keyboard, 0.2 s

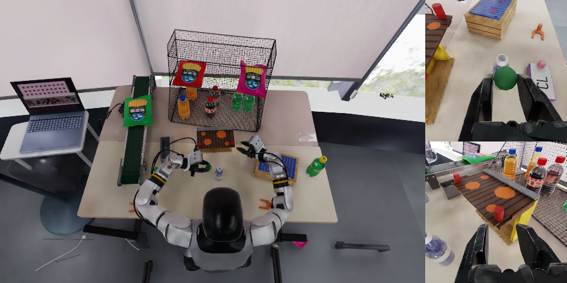R 146 959 552, -76 36 54, 58 -1 82, 31. L -4 986 455, 88 47 8, 9 0 -100, 26. Camera 1126, 2 86 51, 100 -2 0

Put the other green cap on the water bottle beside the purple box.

R> f1 L> d8 f2 w1 e1 x26
